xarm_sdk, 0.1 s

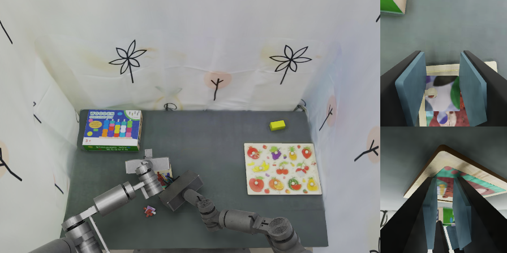R 449 86 24, 52 49 -70, -67 74 1, 13. L 516 152 56, 43 4 -90, 9 -100 0, 28. Camera 19 -17 1295, 47 1 -88, -1 -100 -2
right.set_servo_cartesian([448.7, 85.6, 23.6, 179.0, 45.8, -138.4])
right.set_gripper_position(136)
left.set_servo_cartesian([516.4, 152.2, 56.3, -179.9, -25.7, 5.0])
left.set_gripper_position(287)

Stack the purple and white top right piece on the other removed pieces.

right.set_servo_cartesian([448.9, 85.5, 23.7, 179.2, 45.8, -138.3])
right.set_gripper_position(144)
left.set_servo_cartesian([504.6, 155.6, 59.3, -180.0, -25.7, 3.1])
left.set_gripper_position(262)
